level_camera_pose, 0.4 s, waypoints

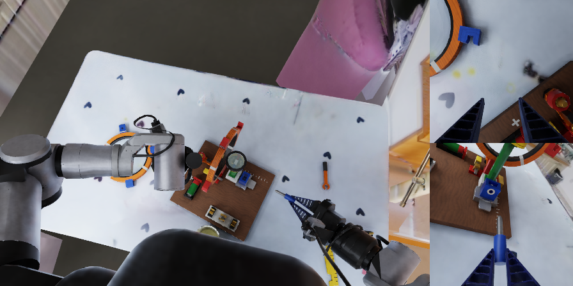R 230 827 146, -64 44 64, 42 -50 76, 15. L -126 841 271, -11 93 34, 90 -5 43, 43. Camera 915, 0 93 37, 100 0 0
R557707287436544564542450576015 L469710318489593534590495543043

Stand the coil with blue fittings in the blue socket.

R557707286436544564542450576000 L443715306480569570595498530044
